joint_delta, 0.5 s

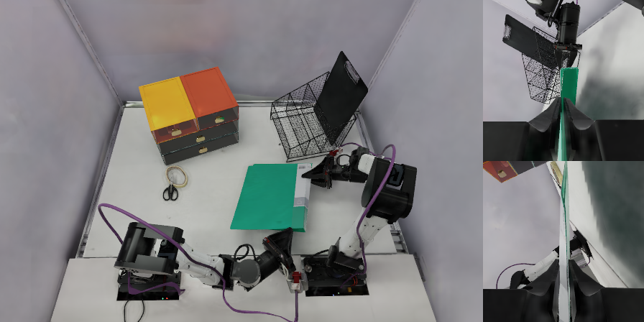R joints -19 107 56 -42 -70 15, 299 -235 114, 30 90 -33, -37 -21 -90, 10. L joints -99 103 42 62 -42 60, 70 -140 192, 54 -84 2, -42 -29 -86, 2. Camera -162 9 970, 53 -1 -85, -2 -100 0

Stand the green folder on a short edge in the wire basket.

R499500502500494498490 L500498500500500492515
